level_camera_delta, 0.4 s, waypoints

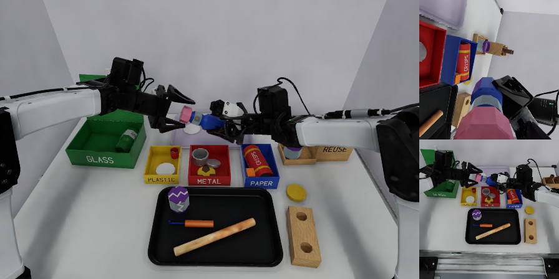R 13 461 596, -89 28 36, -19 48 -85, 44. L -64 426 597, 87 43 25, 38 -90 22, 71. Camera 677, 1 66 75, 100 -1 0

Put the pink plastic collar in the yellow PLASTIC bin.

R500498500500500500456 L500502500504502499429
